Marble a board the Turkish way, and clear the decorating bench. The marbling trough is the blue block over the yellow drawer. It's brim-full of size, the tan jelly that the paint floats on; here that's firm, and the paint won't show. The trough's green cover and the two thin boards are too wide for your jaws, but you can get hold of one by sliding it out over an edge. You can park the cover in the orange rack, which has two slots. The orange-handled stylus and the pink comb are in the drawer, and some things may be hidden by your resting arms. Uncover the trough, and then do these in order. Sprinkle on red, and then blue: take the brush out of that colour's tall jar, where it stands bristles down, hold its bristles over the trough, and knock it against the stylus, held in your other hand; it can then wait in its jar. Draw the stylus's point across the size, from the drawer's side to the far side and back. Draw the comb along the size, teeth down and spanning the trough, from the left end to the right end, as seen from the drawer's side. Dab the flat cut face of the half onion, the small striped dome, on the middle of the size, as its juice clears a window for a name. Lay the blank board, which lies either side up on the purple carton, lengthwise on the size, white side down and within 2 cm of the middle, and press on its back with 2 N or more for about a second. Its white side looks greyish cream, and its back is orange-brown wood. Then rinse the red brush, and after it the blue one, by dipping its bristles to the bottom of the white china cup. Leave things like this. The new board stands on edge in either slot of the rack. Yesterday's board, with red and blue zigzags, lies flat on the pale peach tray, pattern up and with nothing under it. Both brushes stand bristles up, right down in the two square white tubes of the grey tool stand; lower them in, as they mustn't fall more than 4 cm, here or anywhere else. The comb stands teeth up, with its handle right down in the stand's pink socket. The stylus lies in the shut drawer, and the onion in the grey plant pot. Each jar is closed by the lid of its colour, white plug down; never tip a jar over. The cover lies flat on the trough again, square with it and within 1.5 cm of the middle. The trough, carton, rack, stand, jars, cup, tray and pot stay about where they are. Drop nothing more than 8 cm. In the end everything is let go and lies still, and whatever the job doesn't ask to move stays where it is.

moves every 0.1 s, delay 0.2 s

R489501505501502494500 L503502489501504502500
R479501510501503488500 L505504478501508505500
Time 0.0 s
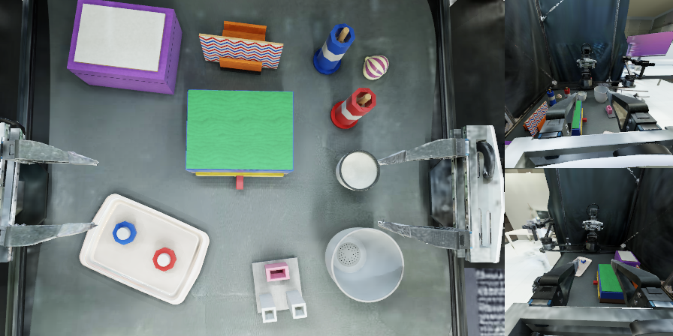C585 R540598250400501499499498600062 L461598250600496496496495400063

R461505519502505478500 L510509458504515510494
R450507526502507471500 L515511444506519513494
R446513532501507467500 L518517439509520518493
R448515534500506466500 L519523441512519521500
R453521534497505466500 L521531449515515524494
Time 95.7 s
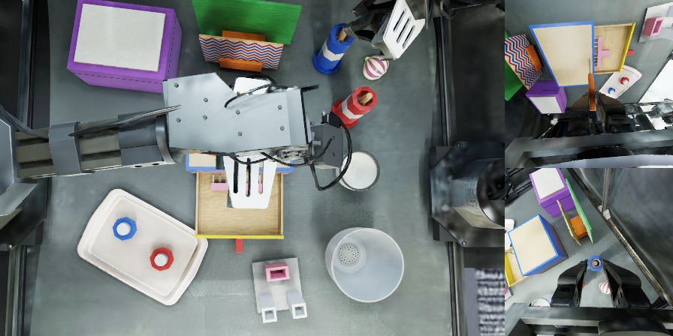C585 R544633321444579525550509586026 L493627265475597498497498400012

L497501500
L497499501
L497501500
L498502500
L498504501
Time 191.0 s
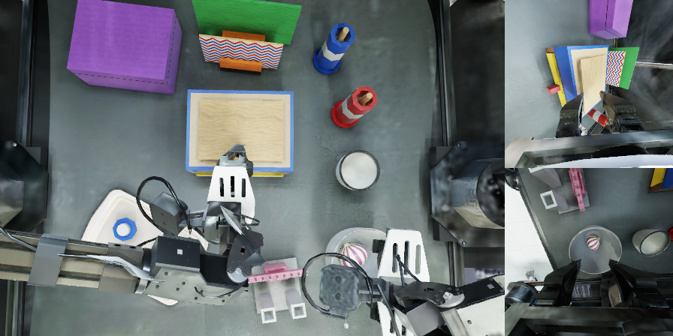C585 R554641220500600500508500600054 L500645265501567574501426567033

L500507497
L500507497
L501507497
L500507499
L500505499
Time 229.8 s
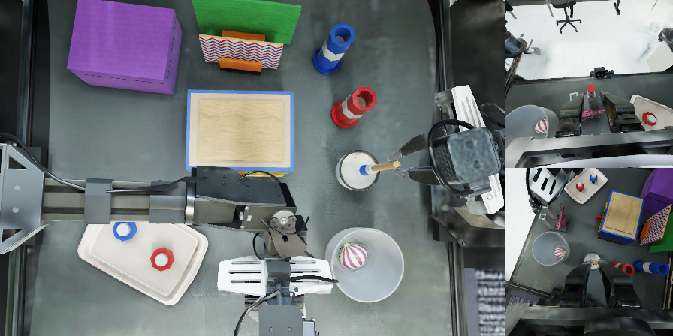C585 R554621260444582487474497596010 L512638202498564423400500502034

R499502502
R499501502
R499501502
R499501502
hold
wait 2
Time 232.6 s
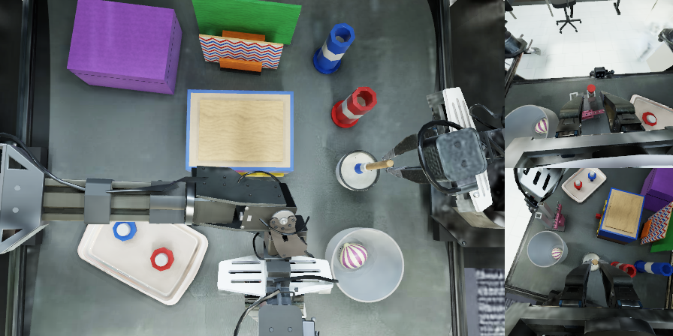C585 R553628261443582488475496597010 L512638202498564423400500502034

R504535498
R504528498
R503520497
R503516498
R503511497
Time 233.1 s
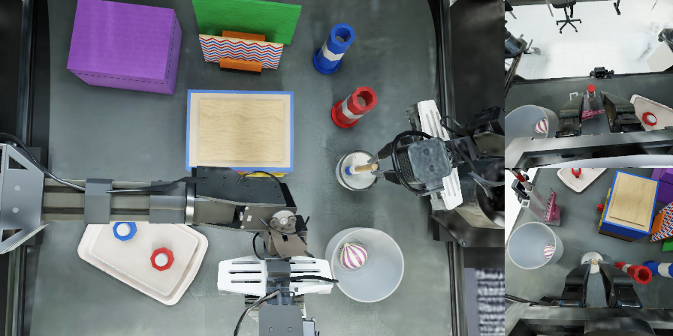C585 R553640261443582488475496597010 L512638202498564423400500502034

R504508498
R504506498
R504506497
R504505497
R503505498
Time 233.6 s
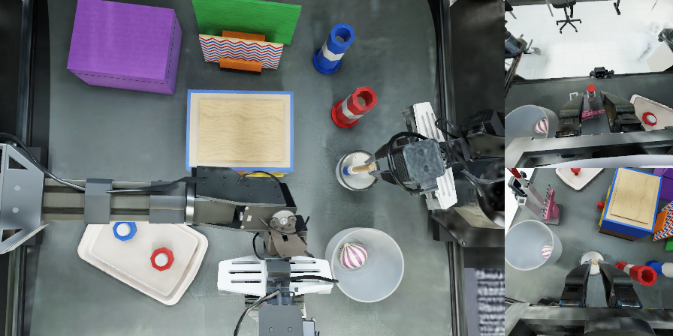C585 R553642261443582488475496597010 L512638202498564423400500502034

R503504498
R502503498
R502502499
R501502500
R502502500
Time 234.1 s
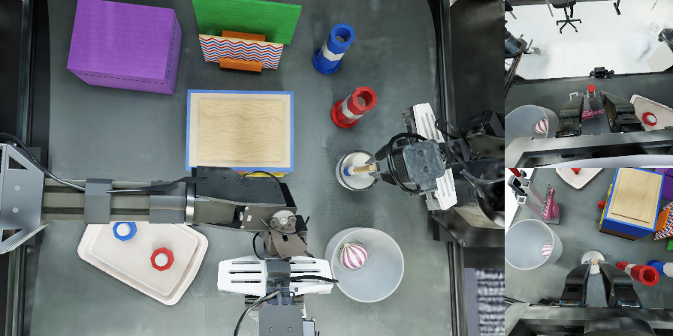C585 R554643261443582488475497597010 L512638202498564423400500502034

R502502499
R501502500
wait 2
R501502499
R500494500500500501491 L499491493503502497500
R498487502501500502491 L498483487506504494500
R498470502 L500468476512507488500
R496455502500500503491 L501457465517510482500
R496444503 L507458468523509479500
R497442504499500502491 L514463476526506479500
R495445509495501500491 L522471491528499479500
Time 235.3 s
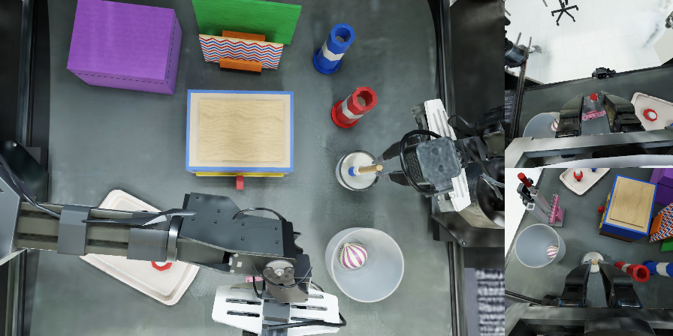C585 R554632261443581487474497597010 L513627194504578437402515512034

R492447514490503499491 L527477502528495480500
R487450519485506497491 L531481508527491481500
R484452520481506496491 L533480511526488480500
R481454519478506496491 L533475513525486479500
R480456517477507496491 L532470514523484478500
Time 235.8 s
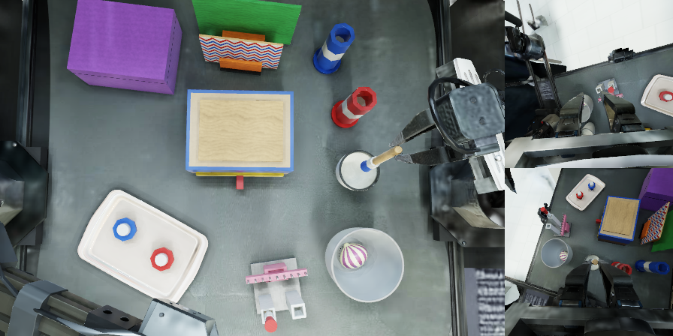C585 R551612266446580476479515597010 L524615194532591474408537515034

R479461512477507496491 L521473522523484481500
R479466508477506496491 L511480531524482485500
R478473502477506496491 L497496543525483493500
R479478498477506495491 L486507551525484499500
R478486493477506495491 L479515555523487504500
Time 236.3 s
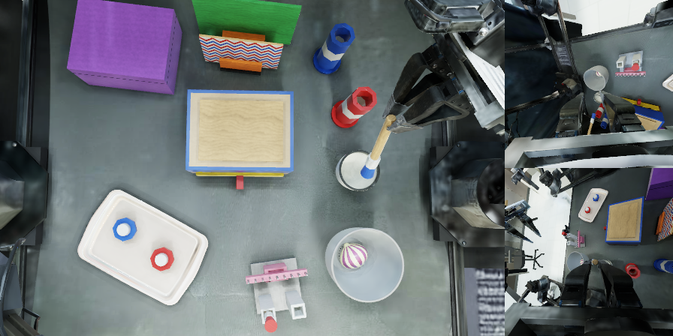C585 R543600271449573455492548587010 L531606203554584512416553510034

R478492489477506496491 L476517556522489506500
R477500483477506496491 L480515546517492505500
R476506477477506496491 L485512538513493504500
R477515471477505496491 L493505524508495502500
R477520468478506496491 L498499513504497499500
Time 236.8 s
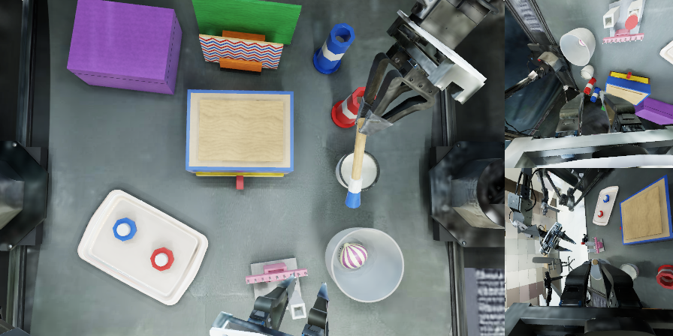C585 R533600268449556435510579560010 L522615225541579546410541511034

R479524467479505497491 L500497506
R480526466481505497491 L501496505
R485521471485503498491 L502496504
R488515478490502500491 L502496504
R494506487494501501491 L502496503
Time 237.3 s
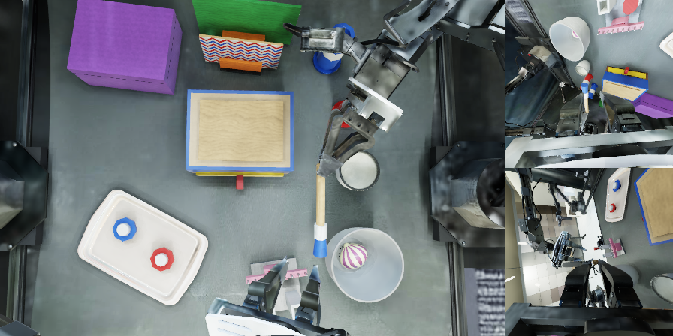C585 R524613255447538424521592532010 L521615227540578549409540510034

R498499493 L501497502
R499495496 L500499502
R499494497
R500494497501499503491
R500494497501499503491
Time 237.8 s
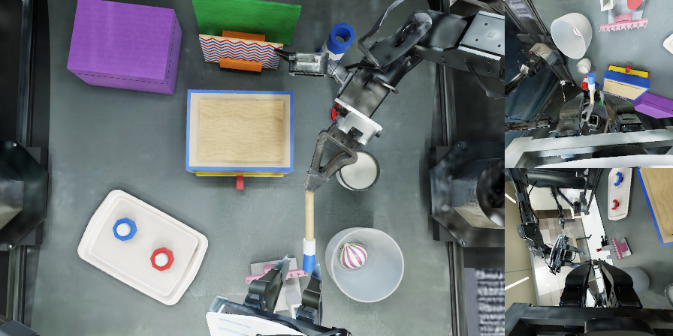C585 R523616253446534423523594526010 L521614228541577550410542510034

R500494497
R500495497
R500496499
R500497500
R500498500
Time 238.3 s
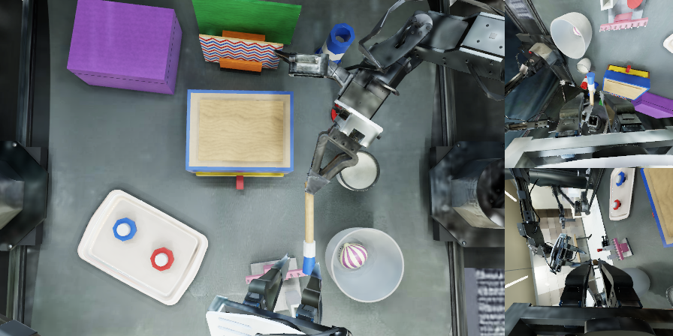C585 R522615252446534423521594527010 L521614228541577550410542510034

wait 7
L502502500500500501500
L503503502
L507509505500499503500
L510514508501499504500
L511519509501499503500
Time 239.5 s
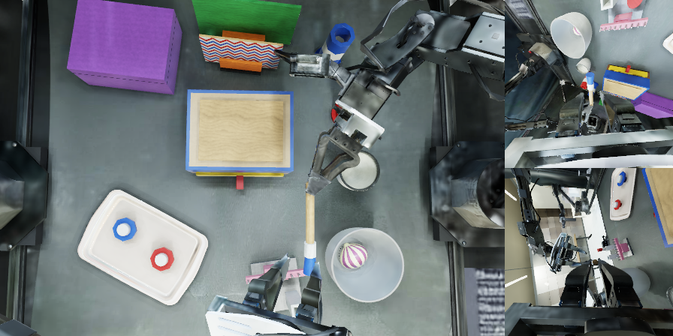C585 R523615252446534423520594527010 L521614228540577549410542509034

L510520510
L509517508
L507518506
L504515503
L502512502
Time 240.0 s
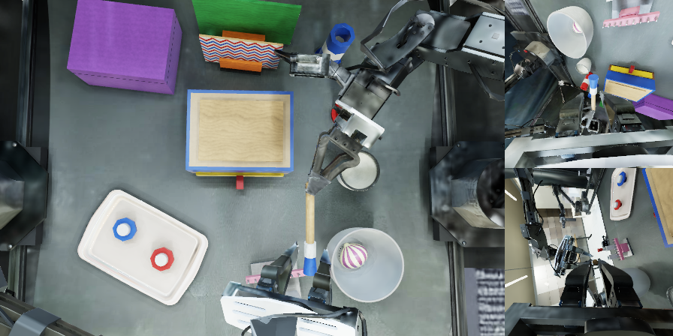C585 R523615252445534423520594527010 L525619232539577550409541509034

L501510500
L501510500
L501509500
L501510499
L501507501500499501466
L500504501500500501466
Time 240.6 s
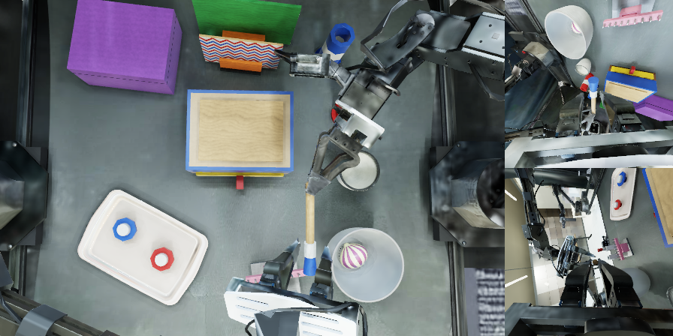C585 R523615252445534423520594527010 L526620232539577550409540509034

L500501501500500500480
L500499500500500500485
L500501501500500501485
L500500501500500500485
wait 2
R500500500500500500517
R500500500500500500517
R500500499500500500514
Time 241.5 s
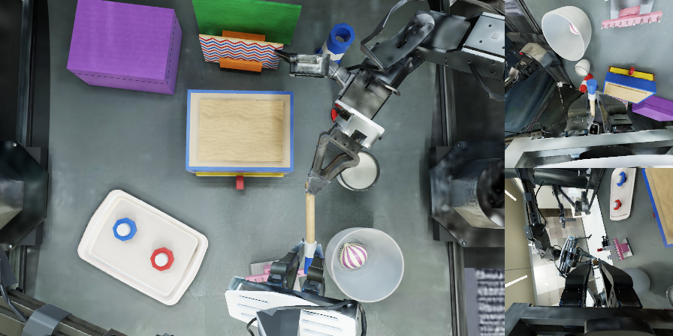C585 R523615252445534423520594527012 L526622232538578550408539508016

hold
R503499504
R505497507 L499499498
R511494515
R514491522
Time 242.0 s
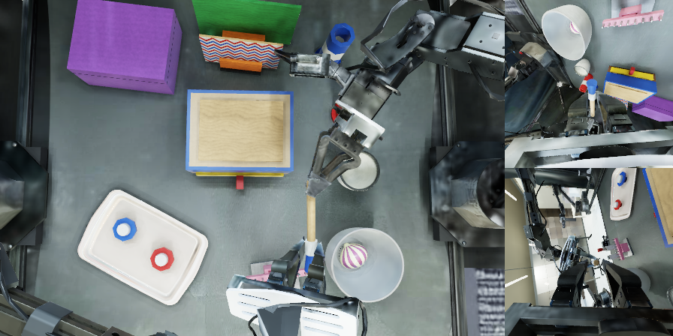C585 R523614252446533423520594527026 L526622233538578550408539508016

R514492520 L499489493500499494490
R511494516 L499480486499498489490
R507497508 L498459474495497478490
R503498504 L496446464493496470490
R502499502 L497439462490498465490
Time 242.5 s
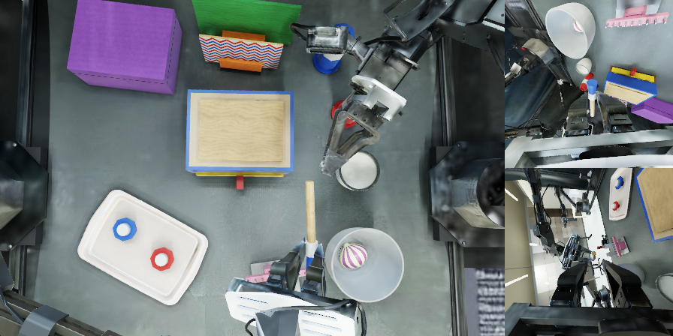C585 R528611259445533423520594527026 L526618230544574551413549504016

L496442463489499465490
R501501502 L497446467486502466490
R501501502 L497451469484504468490
L498456470481507470490
L498464469480510473490
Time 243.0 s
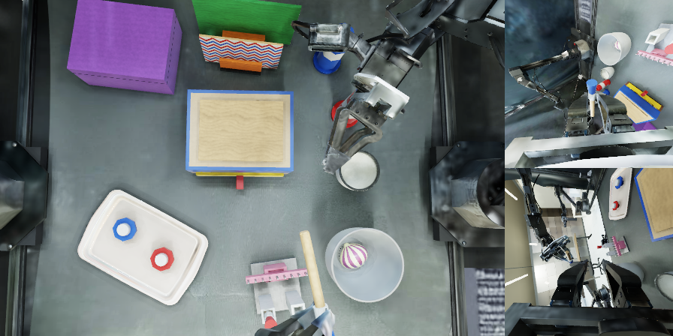C585 R528611259446534423520594527026 L525598216573554541444582490016

L498469472477513476490
L498476473475515480490
L499485476473518485490
L500491480473519490490
L502500488472520495490
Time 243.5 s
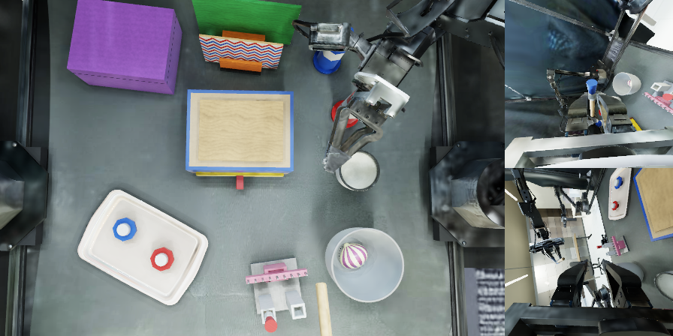C585 R528611259446534423520594527026 L524585202595532507473589462016

L502507490472520498490
L502515493471520501490
L502521494471521504490
L503523496474519506490
L502519498483514507490
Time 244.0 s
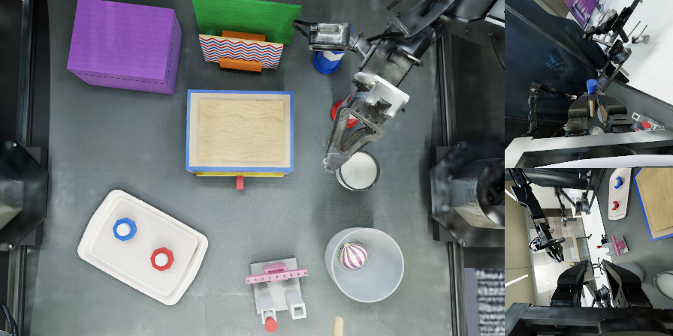C585 R528611259446534423520594527026 L525590196591523466460568438016

L503530498486515510490
L503540497484519514490
L505548502480520518490
L506551507481520522490
L507550508481519523490
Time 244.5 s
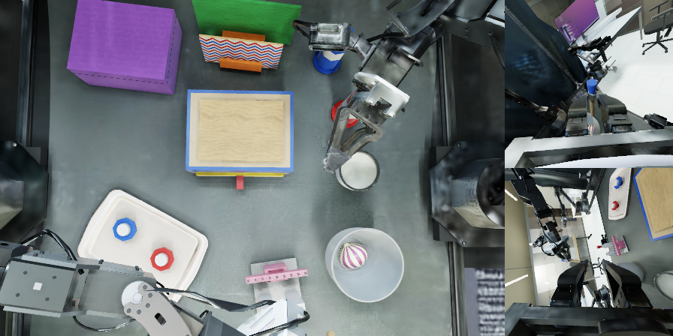C585 R528611259446534423520594527026 L525600195577523440437543435016

L506547507485517521490
L505544505488514518490
L505530503493508510490
L504518502497504504490
L504507501
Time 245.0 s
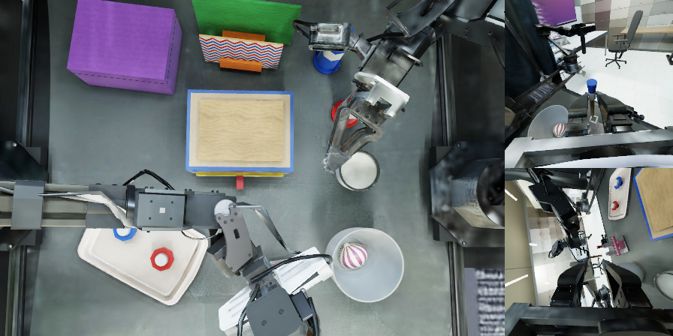C585 R528611259446534423520594527026 L526622198550527418414504449016

L504500501
L505498501
L505498501
L504498501
L503498501
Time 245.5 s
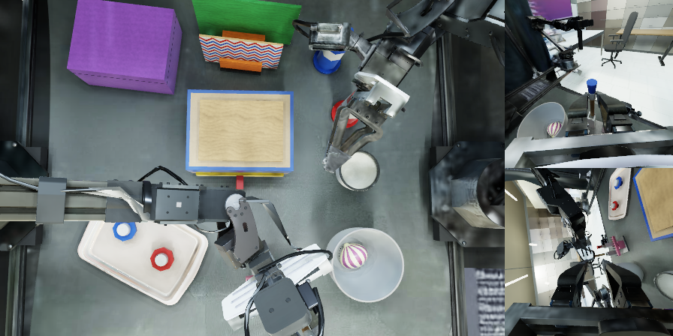C585 R528611259445534423520594527026 L526626198547528416413501451016

L503498501
hold
hold
hold
hold
